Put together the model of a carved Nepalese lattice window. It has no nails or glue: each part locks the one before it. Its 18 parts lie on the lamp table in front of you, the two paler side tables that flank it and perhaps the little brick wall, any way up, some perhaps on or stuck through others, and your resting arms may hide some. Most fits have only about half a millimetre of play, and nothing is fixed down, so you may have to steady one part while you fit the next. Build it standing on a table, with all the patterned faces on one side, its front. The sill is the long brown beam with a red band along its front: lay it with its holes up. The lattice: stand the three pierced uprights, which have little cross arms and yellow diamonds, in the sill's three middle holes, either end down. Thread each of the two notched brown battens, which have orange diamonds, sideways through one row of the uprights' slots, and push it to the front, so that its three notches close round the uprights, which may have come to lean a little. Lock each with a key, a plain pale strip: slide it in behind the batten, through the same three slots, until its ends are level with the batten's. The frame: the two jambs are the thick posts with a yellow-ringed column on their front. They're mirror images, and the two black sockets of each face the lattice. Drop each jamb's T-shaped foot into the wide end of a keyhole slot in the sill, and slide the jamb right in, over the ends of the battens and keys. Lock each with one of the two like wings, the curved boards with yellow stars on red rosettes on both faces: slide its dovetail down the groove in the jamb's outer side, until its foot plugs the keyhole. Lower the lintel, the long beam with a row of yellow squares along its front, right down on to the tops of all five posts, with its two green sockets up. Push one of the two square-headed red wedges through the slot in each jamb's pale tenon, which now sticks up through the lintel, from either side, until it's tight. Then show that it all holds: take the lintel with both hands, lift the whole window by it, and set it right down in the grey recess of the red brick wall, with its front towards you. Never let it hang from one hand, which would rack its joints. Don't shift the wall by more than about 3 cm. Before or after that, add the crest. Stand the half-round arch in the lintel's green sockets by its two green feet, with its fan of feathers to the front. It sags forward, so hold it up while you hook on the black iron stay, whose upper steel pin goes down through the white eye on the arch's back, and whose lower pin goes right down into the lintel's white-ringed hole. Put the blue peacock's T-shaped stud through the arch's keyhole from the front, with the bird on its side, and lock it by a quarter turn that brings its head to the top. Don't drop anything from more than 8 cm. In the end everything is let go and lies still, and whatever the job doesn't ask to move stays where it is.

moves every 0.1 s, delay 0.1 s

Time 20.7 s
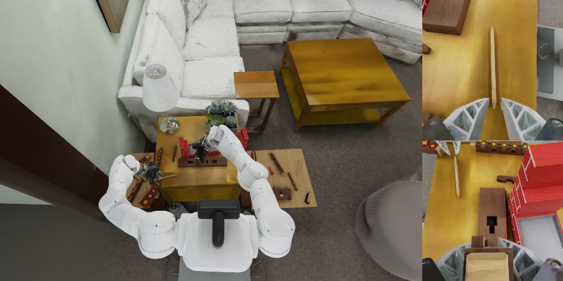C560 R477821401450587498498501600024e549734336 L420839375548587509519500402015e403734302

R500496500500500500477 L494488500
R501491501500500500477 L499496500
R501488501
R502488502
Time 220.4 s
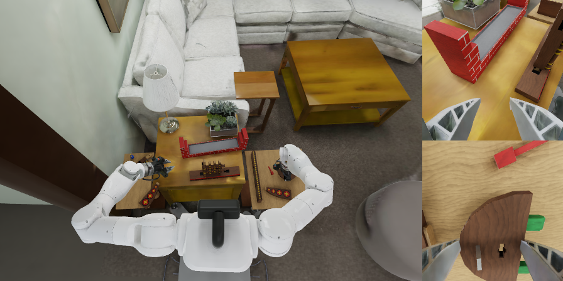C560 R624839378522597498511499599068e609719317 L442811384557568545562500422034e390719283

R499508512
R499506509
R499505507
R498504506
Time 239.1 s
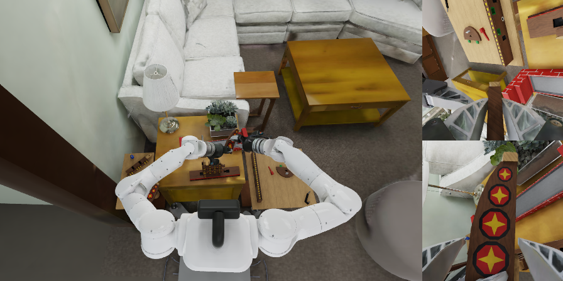C560 R533768397435561546561577484069e622708299 L528776390567568530426562525014e416736319

R517492508506495495500 L499495500493496498490
R517497515510490491500 L497492499487491495490
R519499518512490490500 L492489503486489494490
R516502514511489490500 L489491501485489494490
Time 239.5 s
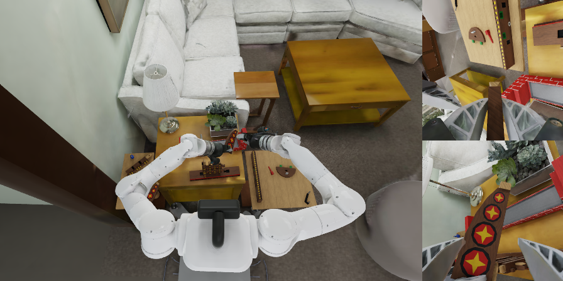C560 R542766400437562547570571500069e623706297 L528774389568569526427568511014e416735319

R517508508511488490500 L484493501485489495490
R517510505511489490500 L483494500485489495490
R519517500510489490500 L480495500485489495490
R520521496510489490500 L478495499486489495490
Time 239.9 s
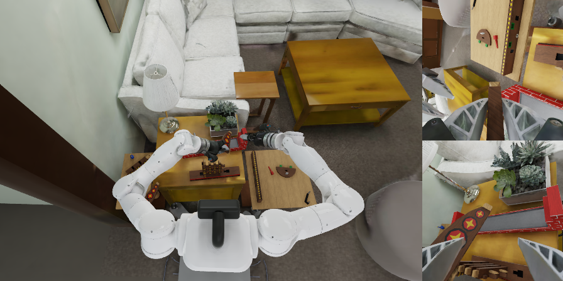C560 R548768404438564547578558524069e623706298 L523770388570569521433573484014e414734318

R521526493510489489500 L475498498485489495490
R521528489510489489500 L474500497485489495490
R520530486509490490500 L473501498486489495490
R520532483508490491500 L474502497486490495490
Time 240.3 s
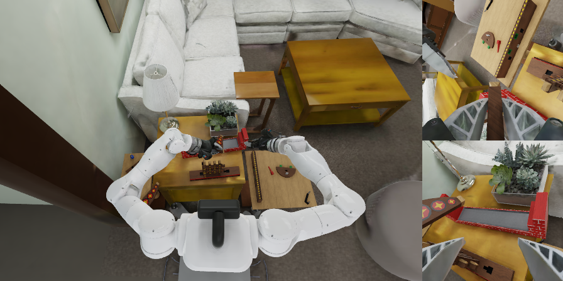C560 R556778401441565547580540545069e624706296 L514769386572567517443572459014e409732314

R514524486505493494500 L481503498490493497490
R514525485505495494500 L482503499491493498490
R514527483507493493500 L482503497489493496490
R514531479505492493500 L480504498490493497490e494502489
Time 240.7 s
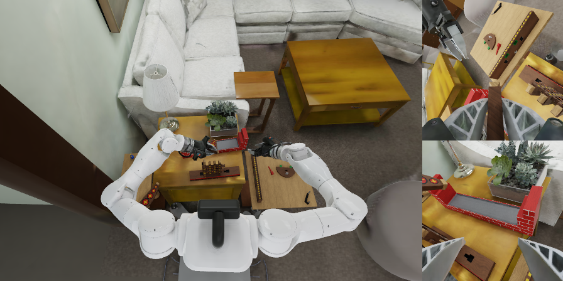C560 R561787396442566548577525558069e625706292 L506769385574565514452567443014e405731310

R513530480505493493500 L480505498490493497490
R514531479506494493500 L482504497490492496490
R514533476505493493500 L479506497489492497490
R509522483502496496500 L487504498493496498490
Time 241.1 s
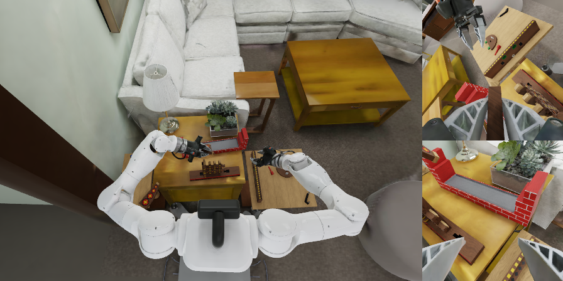C560 R566799389444567548572511568069e626707289 L499769384576563512462560429014e403731306

R509521484502496497500 L487505499494495498490
R510525482505495495500 L485505497491494497490
R514534475504494493500 L481507497489493497490
R508522483502496496500 L488505499493495498490
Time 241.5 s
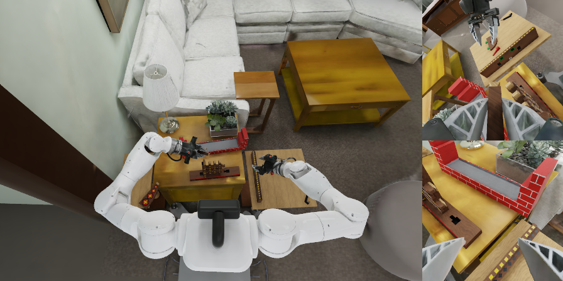C560 R569808383445568549567502574069e626707287 L494771382578562510469552421014e401730304

R505509492 L485507498491493497490
R501501498 L480509496487491495490
R501501499 L475515496484489495490
L477516496484489495490
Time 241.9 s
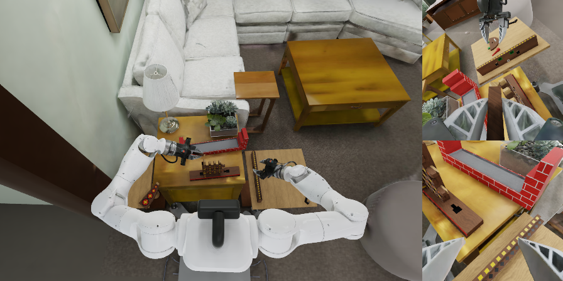C560 R571811380445568548566500575069e626707287 L487773381580559509481541411014e399729301

L481518497484489495490
L485519498484489495490
L488521497484489494490
L490522497484489494490
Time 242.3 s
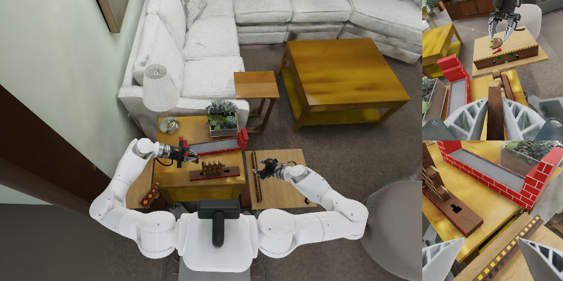C560 R571811380445568548566500575069e626707287 L481779381583554509498520402014e398730298

L496526498486491496490
L502526499490494497490
L504521498493496497490
L505516499496498498490
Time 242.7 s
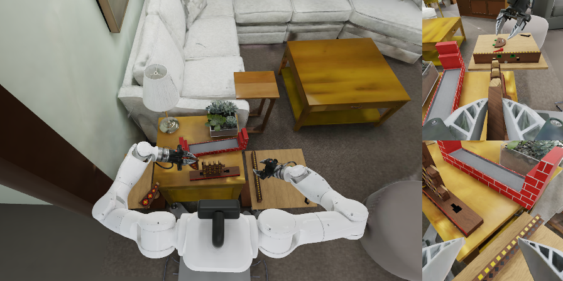C560 R571811380445568548566500575069e626707287 L480787380585551510509504401014e400733297

L506514500
L506511500
L505509499
L504508499
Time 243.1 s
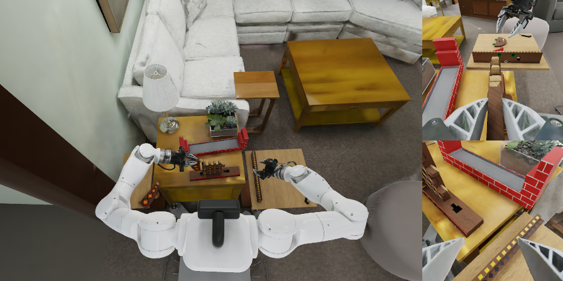C560 R571811380445568548566500575069e626707287 L482792381586550510511502401014e401736298

L503508499
L503508500
L503507500
L503507499
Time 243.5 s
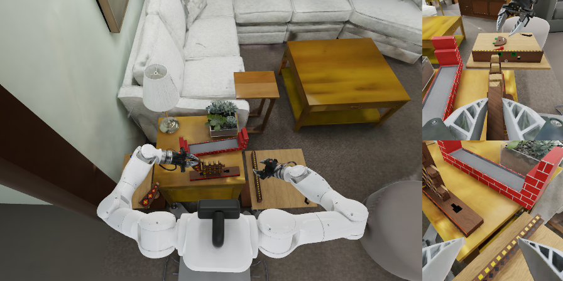C560 R571811380445568548566500575069e626707287 L483794381586550510510502401014e402737299

L502505499
L501504499
L500503499
L500503499
